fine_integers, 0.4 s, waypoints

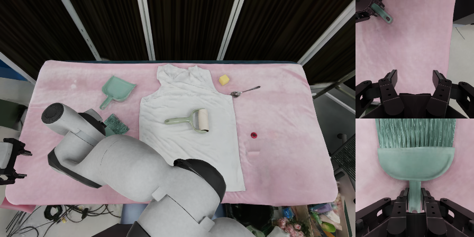R 446 351 20, 0 1 -100, -65 -76 0, 19. L 316 498 205, 0 0 -100, -100 -4 0, 60. Camera 244 -20 851, 36 2 -93, 3 -100 0
44583,35087,2022,-29409,10906,57,1934,31558,49789,20495,-22624,21733,-5,5970

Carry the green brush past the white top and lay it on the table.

44383,35081,2622,-29497,10784,94,5947,31482,49825,20518,-22626,21803,19,6033
